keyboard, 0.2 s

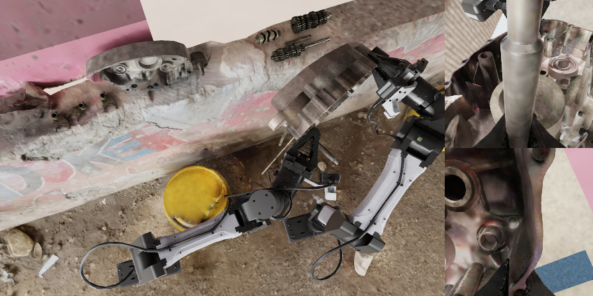R 318 544 390, -73 -7 68, 33 -90 27, 10. L 199 607 241, 46 -39 80, 16 92 35, 11. Camera 1120, 0 95 33, 100 0 0

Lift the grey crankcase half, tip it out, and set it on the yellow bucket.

R> a11 f39 w5 k8 q4 j2 x10 L> a9 f10 s6 k7 q2 j2 x11
